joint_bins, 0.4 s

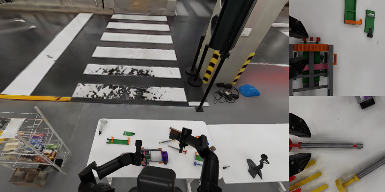R joints -81 -27 126 -55 -50 37 38, 502 -331 30, -3 -7 -100, 92 -39 0, 34. L joints -36 37 -64 -110 105 26 77, 408 77 116, 44 -1 -90, -3 -100 0, 41. Camera -95 78 1398, 69 -4 -72, -2 -100 3

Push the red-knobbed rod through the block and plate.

133 132 128 137 129 124 129 81 128 128 128 128 128 128 128 103
